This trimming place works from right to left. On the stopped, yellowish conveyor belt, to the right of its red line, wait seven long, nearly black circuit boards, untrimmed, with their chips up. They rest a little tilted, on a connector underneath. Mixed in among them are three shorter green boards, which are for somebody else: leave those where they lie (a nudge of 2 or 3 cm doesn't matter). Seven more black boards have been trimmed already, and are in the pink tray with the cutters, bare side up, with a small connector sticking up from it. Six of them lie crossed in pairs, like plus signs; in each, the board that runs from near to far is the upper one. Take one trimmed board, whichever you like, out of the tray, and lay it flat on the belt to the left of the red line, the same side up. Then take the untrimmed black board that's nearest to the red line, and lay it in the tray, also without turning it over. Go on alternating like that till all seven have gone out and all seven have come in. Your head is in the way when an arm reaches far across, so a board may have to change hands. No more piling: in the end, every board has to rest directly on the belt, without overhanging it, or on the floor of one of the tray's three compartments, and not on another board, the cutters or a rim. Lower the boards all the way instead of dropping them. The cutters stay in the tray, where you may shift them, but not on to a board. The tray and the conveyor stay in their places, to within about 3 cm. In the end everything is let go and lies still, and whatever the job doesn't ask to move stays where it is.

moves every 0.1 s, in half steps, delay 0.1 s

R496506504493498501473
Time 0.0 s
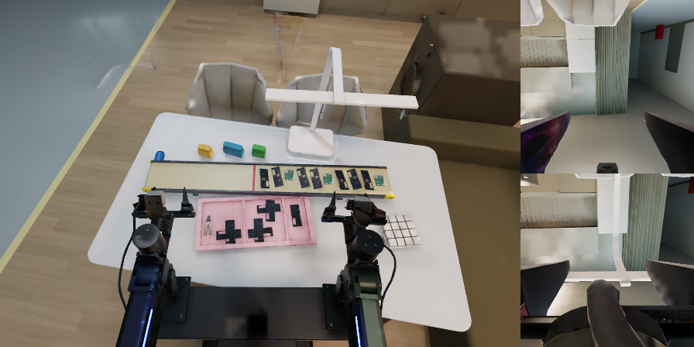C557 R567680350507505600400499507084 L435681355500505600400500500084

R493510510487498503473
R485520522474494507485
R480520530469494509500
R472530542462492508500
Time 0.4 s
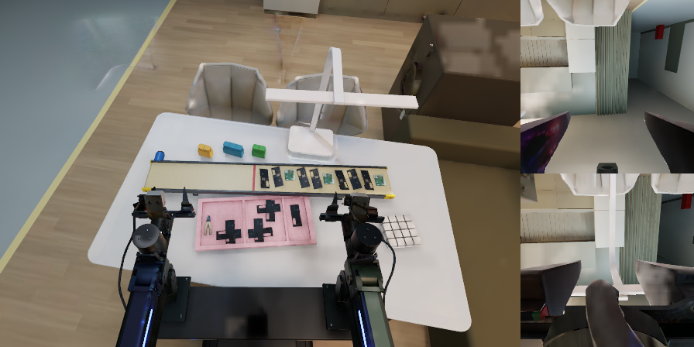C557 R565684352504518598400498504058 L435681355500505600400500500084

R470540547458492508500
R465552552457494505500
R462560555457494505500
R460576554458494504500
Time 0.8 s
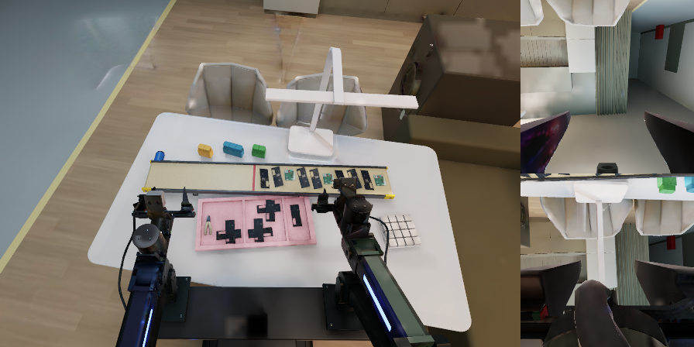C557 R559694361497546589400495499058 L435680355500505600400500500084

R458586553459496502500
R454604544458496499500
R452614539457496497500
R454624526459496493500
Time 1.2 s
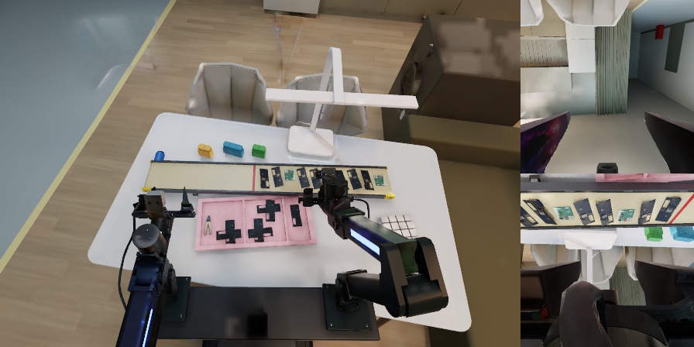C557 R550712369493570571400494496058 L435680355500505600400500500084

R456628516462496492500
R462626504466496492500
R467620495470498492500
R478592491479498494500
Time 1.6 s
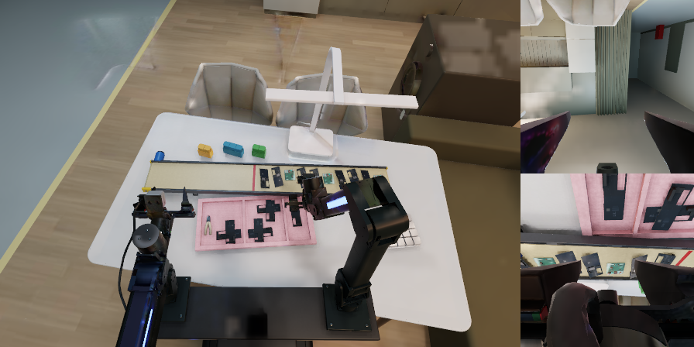C557 R542736370494586551400498493058 L435680355500505600400500500084

R487566491485500495500
R495534497493502496500
R498516499
R502508501
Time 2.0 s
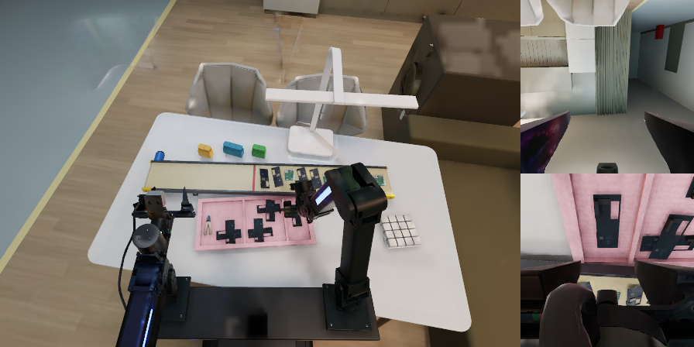C557 R539746369496590544400499492058 L435680355500505600400500500084

R503508499
R504508497
R504508497
R502506496
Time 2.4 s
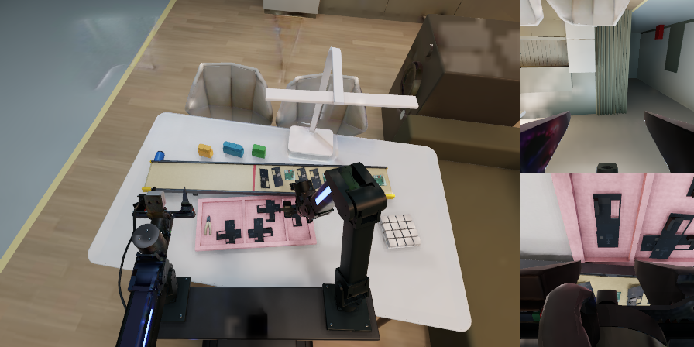C557 R540746369496590544400500492058 L435680355500505600400500500084

R501504498
hold
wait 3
R499522497498498499494
R498540499500498500494
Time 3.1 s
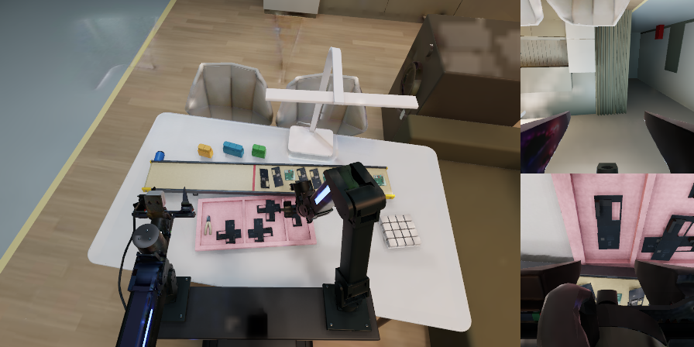C557 R540747369497590543400500493057 L435681355500505600400500500084

R497566501
R495580506
R496568504
R496546509
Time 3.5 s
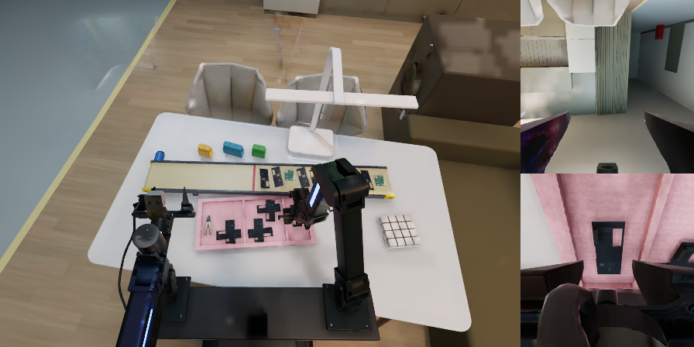C557 R540761368498591541400501493052 L435681355500505600400500500084

R496526512
R497518505
R498510504
R499508502
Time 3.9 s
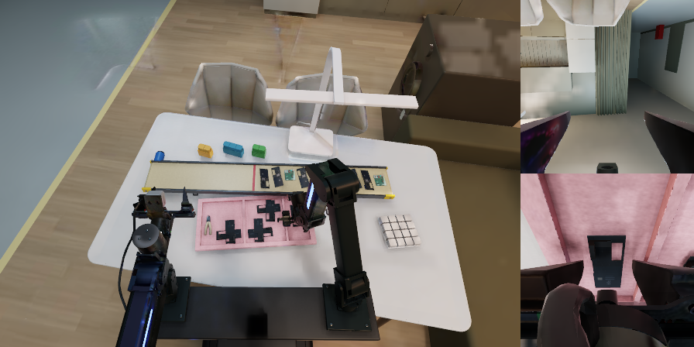C557 R539766369497590543400500493052 L435681355500505600400500500084

R499506502
R500506500
R501508498
R502510496
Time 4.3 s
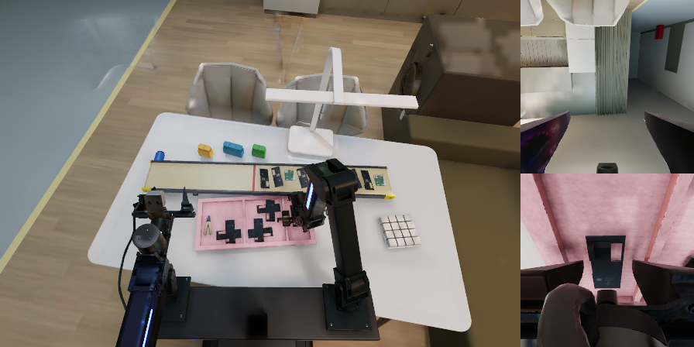C557 R539767370497590544400500493052 L435681355500505600400500500084

R503510495
R504510493
R504510491496498500470
R504510491494498499470
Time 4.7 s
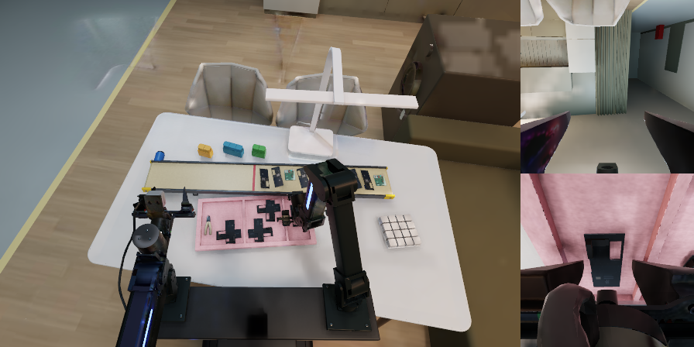C557 R539767370496589545400500493046 L435681355500505600400500500084

R506508487494498499481
R506506487495498497486
R504506487495498497486
R506506487495498497486
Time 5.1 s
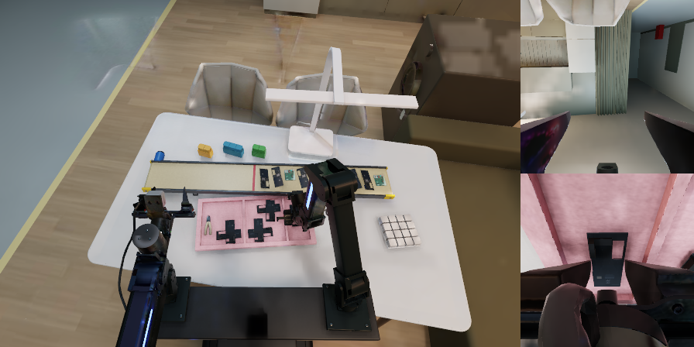C557 R539767371496589545400499492036 L435681355500505600400500500084

R506506487
R504506487
R506506487
R506506487
R504506488
R504506488
R504506488
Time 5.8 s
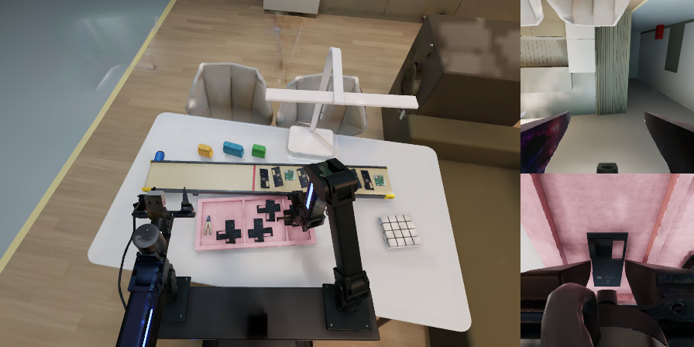C557 R539767371496589545400500491036 L435681355500505600400500500084

R505506489
R503506490
R503482490
R503460490
R488416512
R469380540509498504490
R427394571511492505490
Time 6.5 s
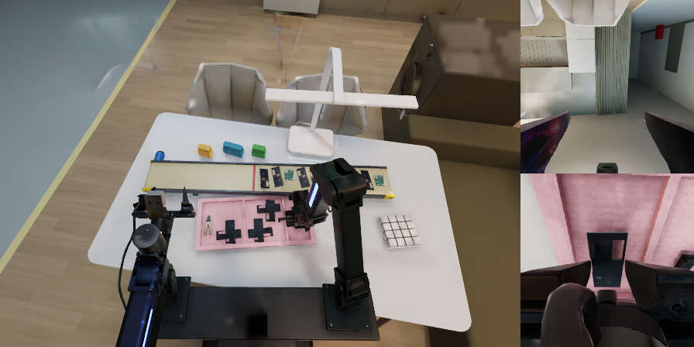C557 R539758367498592539400502490036 L435681355500505600400500500084

R394426592509488504490
R371458603508484506490
R369474607508484506490
R369482607507486504490
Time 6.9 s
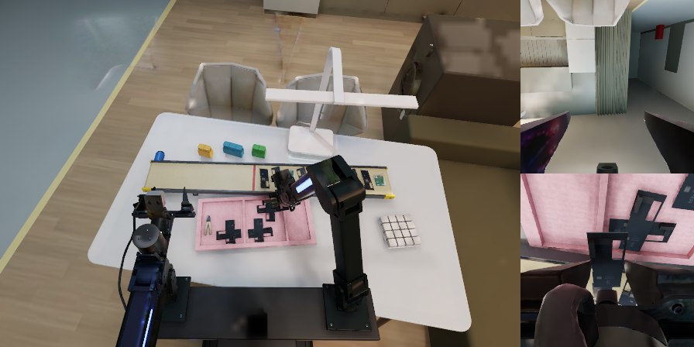C557 R521748381493592539402501481036 L435681355500505600400500500084

R366482608509486504490
R366482608508484506490
R369486607508484506490
R386500591508486506490
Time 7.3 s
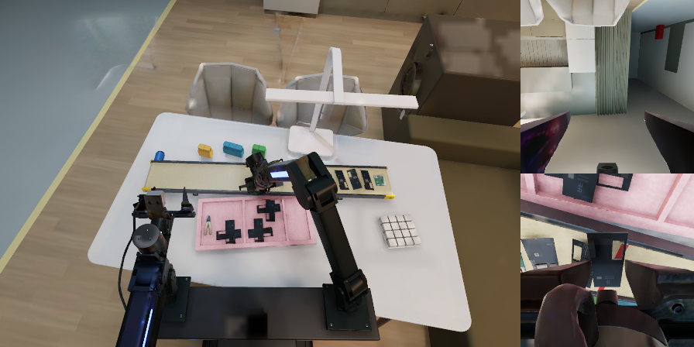C557 R498748399490592539404502471036 L435681355500505600400500500084

R402514572506488505490
R439524546505492507490
R466524528505496507490
R479512525509500509490
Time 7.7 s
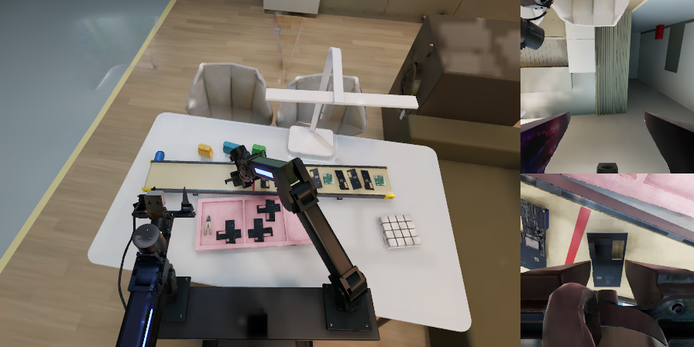C557 R486755408488592537407502464036 L435681355500505600400500500084

R478500527511500510490
R482498522510500507490
R485496517508500506490
R486494515506500505490
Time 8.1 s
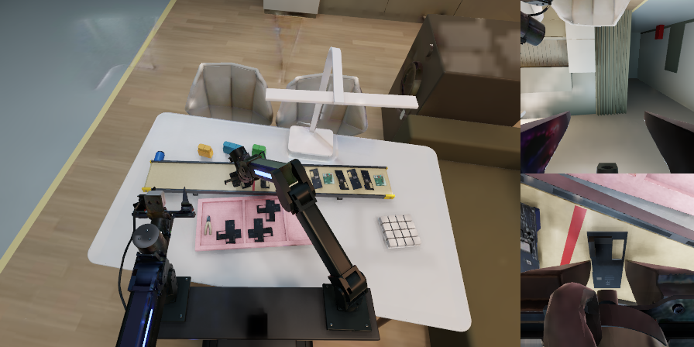C557 R485756409487591538407501464036 L435681355500505600400500500084

R486494515506500505490
R486496515506500505490
R487494513506500505490
R489494513504500504490
R491496509
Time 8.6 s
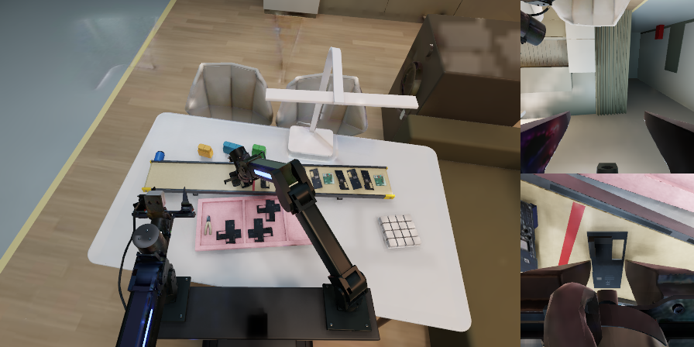C557 R484756410486591539407501464036 L435681355500505600400500500084

R492496507
R496496504
R496496503
R496496503
